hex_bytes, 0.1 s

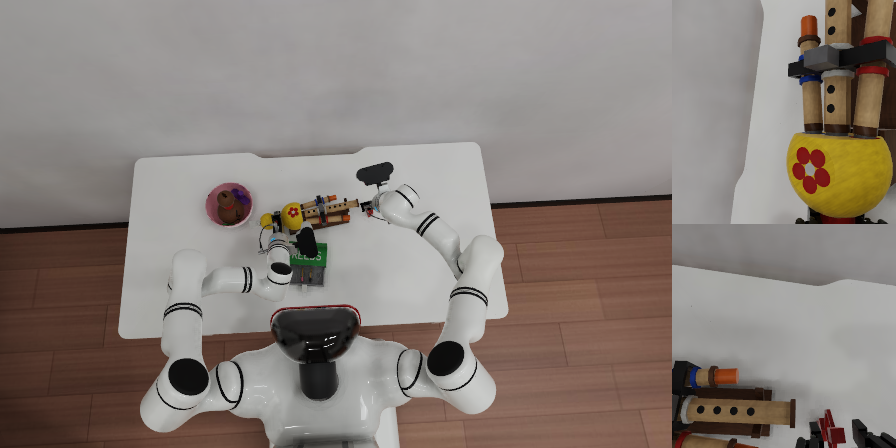R 109 1194 438, -11 94 33, 95 1 31, 31. L -176 1212 393, -12 71 70, 15 71 -69, 30. Camera 1300, 0 95 30, 100 0 0

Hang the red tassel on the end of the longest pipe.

8008008008008008007E5800800800800800800FFF
